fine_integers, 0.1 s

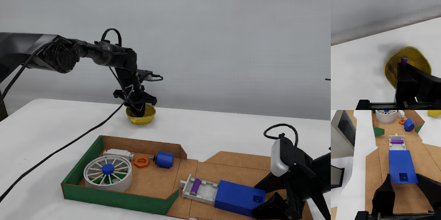R 271 -180 24, 10 69 -71, 99 -15 0, 64. L 587 169 31, 36 -8 -93, -23 -97 0, 13. Camera -167 -73 435, 88 18 -45, 20 -98 0
27093,-17988,2389,-19137,-16433,-7813,6382,58675,16899,3112,30238,-3454,5836,1294

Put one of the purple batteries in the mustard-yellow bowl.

27091,-17980,2389,-19142,-16423,-7812,2336,58711,16890,3127,30238,-3454,5836,2616
